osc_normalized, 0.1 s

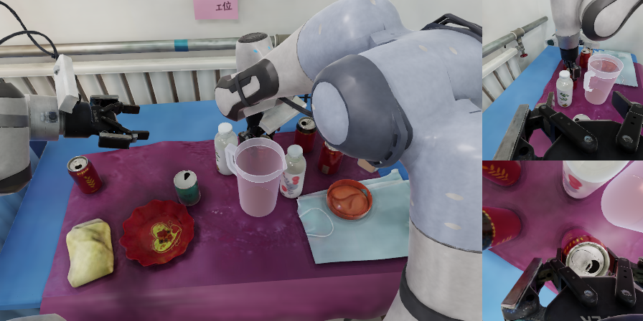R 578 -124 84, -9 -8 -99, -64 76 0, 67. L 486 157 302, 31 -85 -42, -94 -35 0, 88. Camera -70 -38 818, 64 -2 -77, -6 -100 -2

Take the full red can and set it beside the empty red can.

[-0.001, 0.000, 0.051, 0.000, 0.000, 0.000, 0.38, 0.000, 0.000, 0.000, 0.000, 0.000, 0.000, -1.00]
